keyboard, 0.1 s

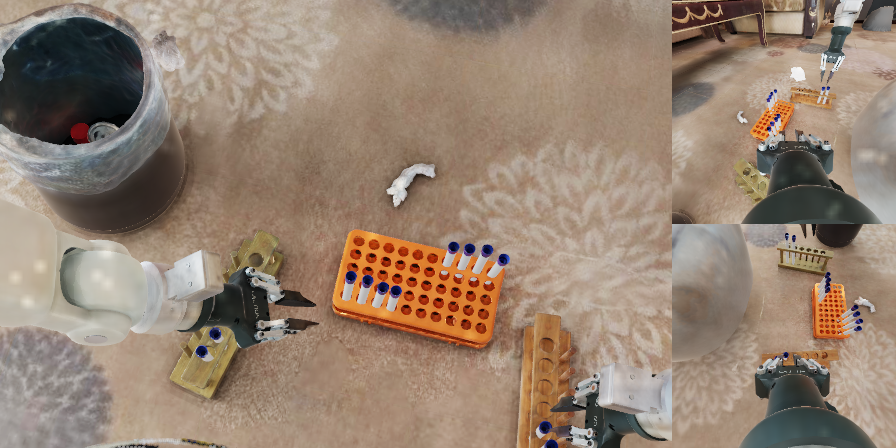R 275 1062 172, -34 94 8, 20 -1 98, 24. L -32 1007 293, 70 71 12, 16 1 -99, 24. Camera 1212, 0 92 38, 100 0 0

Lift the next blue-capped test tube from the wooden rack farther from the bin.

R> d1 s1
